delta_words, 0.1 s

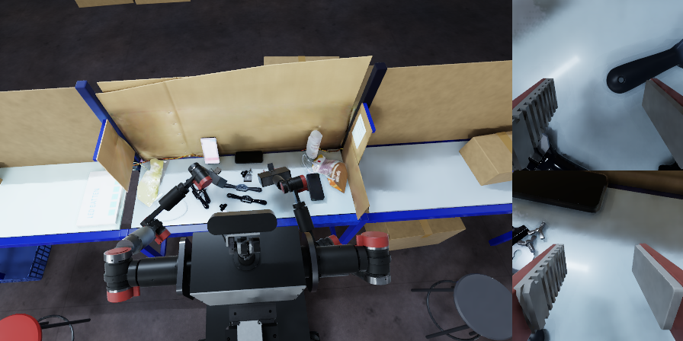R 36 1236 716, -18 71 68, 96 -1 27, 42. L -218 1259 678, 19 93 30, 84 1 -54, 55. Camera 1321, -2 86 50, 100 2 0

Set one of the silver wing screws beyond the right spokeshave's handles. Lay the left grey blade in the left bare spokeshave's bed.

R left 53 down 3 away 34 tipnear 1 ccw 2 close 2 L left 2 down 1 near 23 ccw 17 open 1
